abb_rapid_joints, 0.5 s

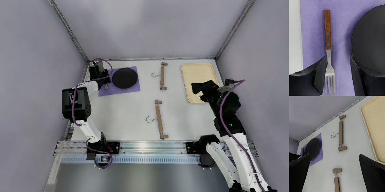R joints 7 32 36 -13 1 41, 273 -254 269, 98 10 -17, -4 -77 -64, 92. L joints 6 107 64 7 3 -5, 490 346 66, 80 2 -61, 11 -99 11, 45. Camera -109 21 864, 49 3 -87, 1 -100 -3
T_ROB_R: MoveAbsJ [6.7,31.7,35.7,-12.7,1.3,40.6], vmax, fine, tool0;
T_ROB_R: g_MoveTo 91.8;
T_ROB_L: MoveAbsJ [6.1,107.2,63.5,7.1,3.2,-4.7], vmax, fine, tool0;
T_ROB_L: g_MoveTo 44.7;

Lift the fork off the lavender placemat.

T_ROB_L: MoveAbsJ [5.9,115.3,65.4,19.8,-3.2,-1.4], vmax, fine, tool0;
T_ROB_L: g_MoveTo 44.3;
